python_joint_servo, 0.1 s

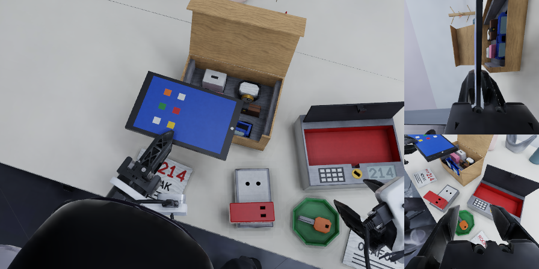R joints -112 -115 130 -13 72 -4 41, 248 -219 128, 49 61 -62, 78 -63 -1, 52. L joints 15 24 -36 -43 94 24 -9, 244 69 118, 97 -24 -3, -2 5 -100, 8. Camera 96 -36 669, 29 10 -95, 33 -94 0
right.servo_j([-1.949, -2.003, 2.265, -0.228, 1.253, -0.064, 0.721])
right.gripper.move(0.052)
left.servo_j([0.260, 0.419, -0.630, -0.744, 1.643, 0.424, -0.164])
left.gripper.move(0.008)

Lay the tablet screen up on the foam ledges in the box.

left.servo_j([0.250, 0.419, -0.624, -0.740, 1.631, 0.423, -0.167])
left.gripper.move(0.000)
